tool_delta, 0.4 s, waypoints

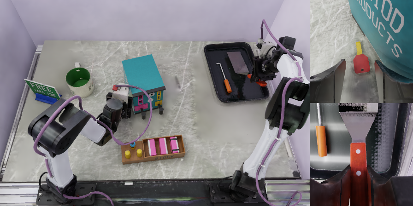R 456 886 640, -14 87 48, 98 8 16, 23. L -112 935 541, 18 37 91, 98 0 -20, 46. Camera 975, 2 87 50, 100 -3 0

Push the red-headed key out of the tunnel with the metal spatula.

R520511500492506502477 L500500500500500500500
